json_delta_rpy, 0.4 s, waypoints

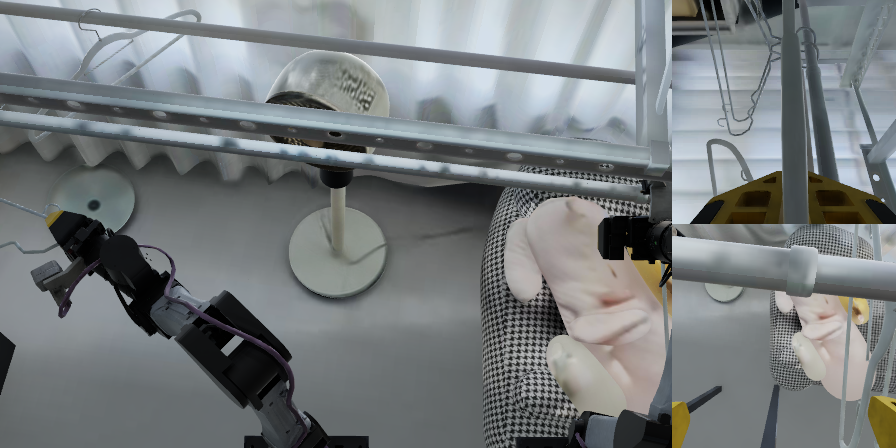R 274 -277 318, 48 0 -88, 1 -100 1, 94. L 332 632 240, 56 83 2, -3 0 100, 6. Camera -248 179 1445, 43 0 -90, 1 -100 0

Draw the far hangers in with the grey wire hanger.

{"right": {"position": {"x": 0.1, "y": 0.1, "z": 0.1}}, "left": {"position": {"x": 2.4, "y": 5.6, "z": 0.7}, "rotation": {"roll": 0.0, "pitch": 0.6, "yaw": 0.6}, "grip": 0.00}}
